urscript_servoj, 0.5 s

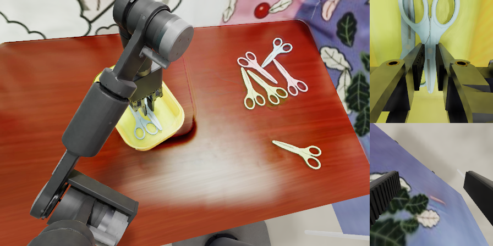R joints -52 68 95 -104 27 144 49, 457 -419 150, -3 3 -100, -71 -70 0, 74. L joints -118 -86 126 -103 -23 122 -73, 478 301 29, 0 0 -100, 49 -87 0, 13. Camera 197 277 641, 35 -11 -93, -11 -99 8
servoj([-0.9041, 1.1818, 1.6550, -1.8099, 0.4689, 2.5190, 0.8532]) # right
rq_move(2) # right
servoj([-2.0554, -1.4931, 2.1997, -1.7991, -0.4075, 2.1244, -1.2807]) # left
rq_move(210) # left

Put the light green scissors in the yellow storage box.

servoj([-0.9010, 1.1854, 1.6519, -1.8106, 0.4677, 2.5209, 0.8549]) # right
servoj([-2.0617, -1.4959, 2.1980, -1.8018, -0.4105, 2.1319, -1.2788]) # left
rq_move(123) # left
